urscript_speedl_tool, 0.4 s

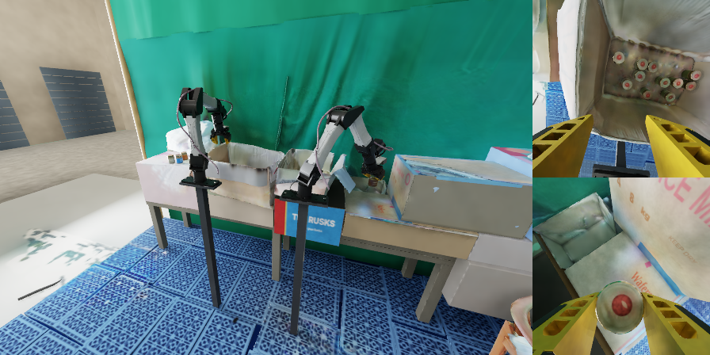R 611 435 1062, 49 80 34, 57 0 -82, 47. L -289 288 1299, 5 96 27, 98 0 -19, 64. Camera 767, 0 38 92, 100 0 0

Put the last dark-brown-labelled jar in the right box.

speedl(in_tool([0.048, -0.123, -0.180, 0.28, -0.02, -0.33]), a=5) # right
rq_move(158) # right
speedl(in_tool([0.000, 0.000, 0.000, 0.00, 0.00, 0.00]), a=5) # left
rq_move(81) # left
